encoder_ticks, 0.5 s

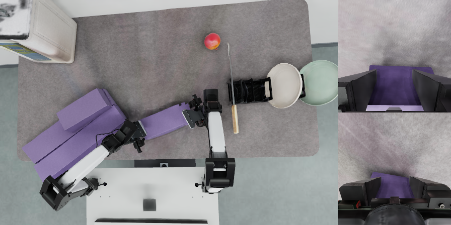R joints -1 111 73 -53 -23 -113, 346 -236 29, 0 40 -92, -92 -35 -15, 59. L joints -43 101 61 -32 8 25, 254 25 29, 12 -33 -94, 93 36 -1, 50. Camera 282 -216 1059, 7 10 -99, -3 -99 -10
2041,3314,2884,1450,1783,761,59,1558,3196,2747,1685,2141,2327,50

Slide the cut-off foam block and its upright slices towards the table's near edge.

2091,3234,2777,1514,1778,836,60,1563,3106,2647,1699,2147,2347,51
